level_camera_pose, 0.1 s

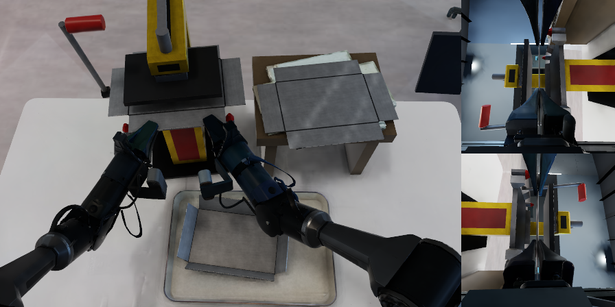R -57 628 417, -55 1 84, -1 -100 1, 2. L -170 629 405, 42 0 91, 1 100 0, 2. Camera 878, -3 87 49, 100 3 0
R486657354445501584499400501002 L457657351542500591501600500002

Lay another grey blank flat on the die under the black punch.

R485656354444500583500400500000 L457657352542499591500600502000
